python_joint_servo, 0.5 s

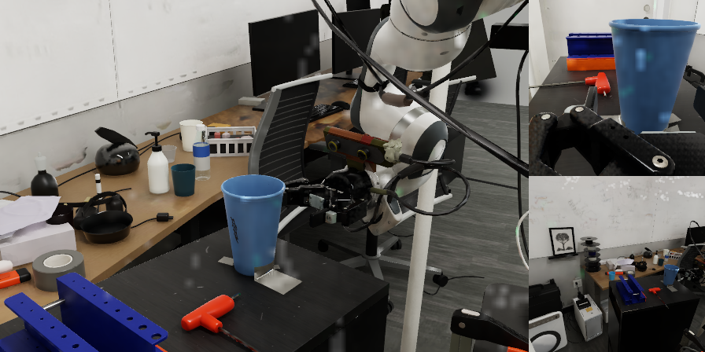R joints -32 66 -23 -86 80 62 22, 503 -206 328, 35 94 1, 94 -35 -1, 88. Camera 171 517 674, 43 -84 -34, -89 -46 0
arm.servo_j([-0.556, 1.158, -0.399, -1.499, 1.405, 1.085, 0.390])
arm.gripper.move(0.088)

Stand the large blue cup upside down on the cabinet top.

arm.servo_j([-0.565, 1.179, -0.395, -1.476, 1.429, 1.095, 0.398])
